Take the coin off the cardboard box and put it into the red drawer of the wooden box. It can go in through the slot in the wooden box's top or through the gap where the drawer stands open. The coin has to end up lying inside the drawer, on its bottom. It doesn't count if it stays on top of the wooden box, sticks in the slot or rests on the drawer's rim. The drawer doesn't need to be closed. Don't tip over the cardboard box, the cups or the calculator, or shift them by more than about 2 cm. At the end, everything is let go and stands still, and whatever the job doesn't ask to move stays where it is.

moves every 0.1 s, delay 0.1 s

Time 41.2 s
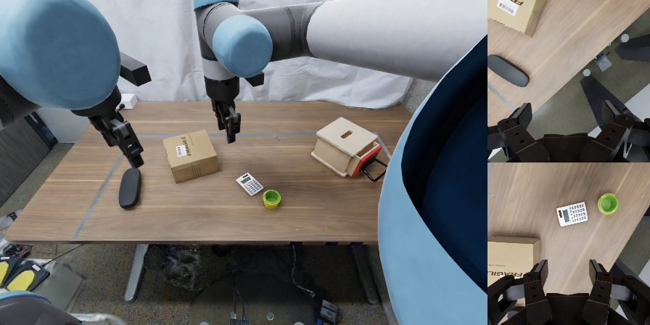C546 R492595366500600500543500410052 L446578328501600502575500434085

R499502501
R499502501
hold
hold
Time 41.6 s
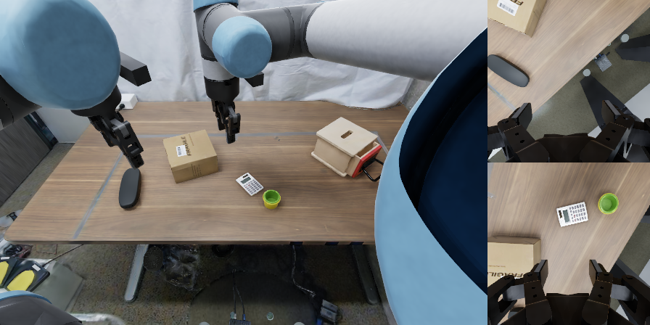C546 R492595366500600500543500410052 L446578328501600502575500434085

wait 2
R498499503
R492498512
R483495525
R473495537500502500500
R465495546
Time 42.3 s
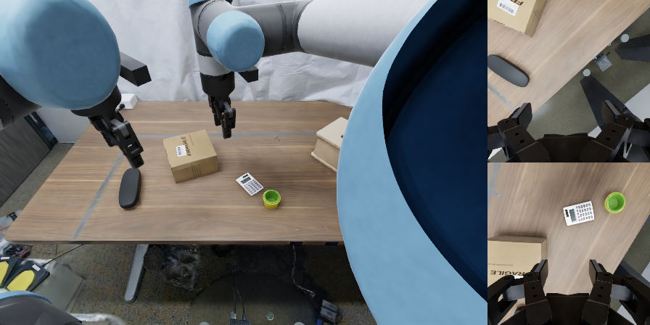C546 R488594372500600500543500410052 L446578328501600502575500434085

R458498551499503500500
R453501553499503500500
R450506552499504500500
R449511549500503500500
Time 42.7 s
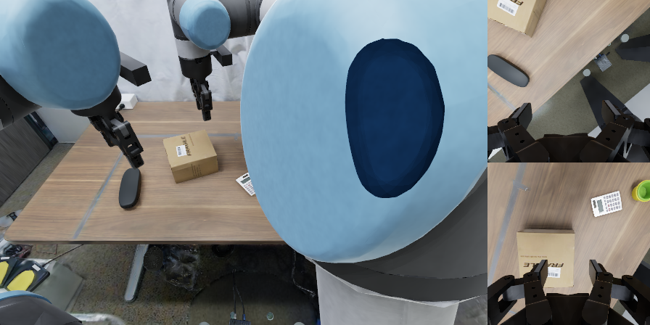C546 R474593388500600500540500408052 L446578328501600502575500434085

R451515543500503500500
R454517536
R458519529499503500500
R465519522
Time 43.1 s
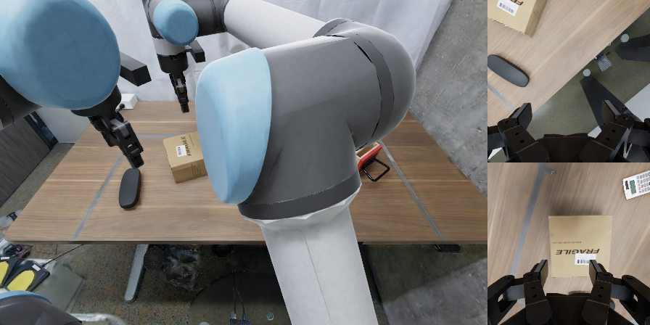C546 R454598405500600500536500407052 L446578328501600502575500434085

R473516515
R483511508500501500500
R492505502
R498502499
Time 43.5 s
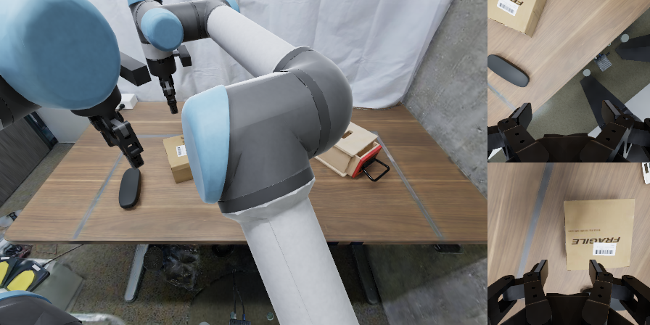C546 R445603410500600500534500406052 L446578328501600502575500434085

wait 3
R500501499500501500500
R500502500500504500500
R501504501500508500500
R502505502500513500500
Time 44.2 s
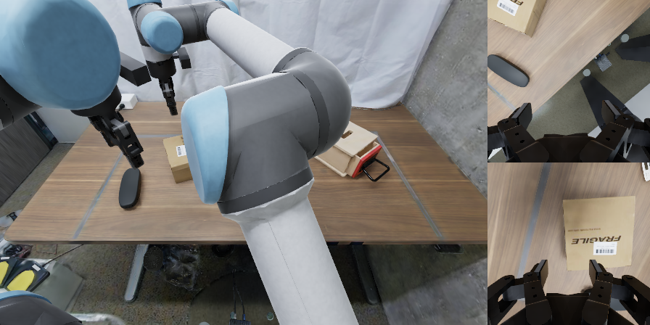C546 R445604410500600500531500405052 L446578328501600502575500434085

R503509502500518500500
R504512503500522500500
R505514503500525500500
R507514504500527500500
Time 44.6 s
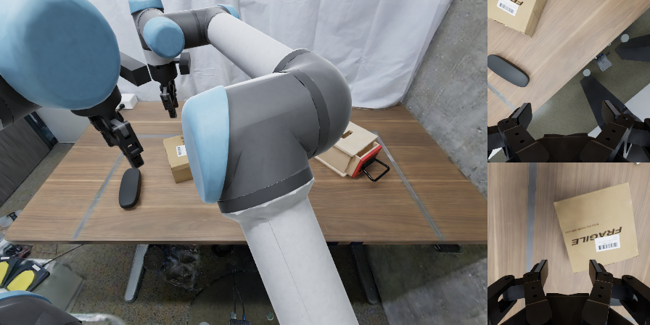C546 R445606410500600500513500401052 L446578328501600502575500434085

R507515504500530500500
R508515504500531500500
R508516503500533500500
R509516503500533500500
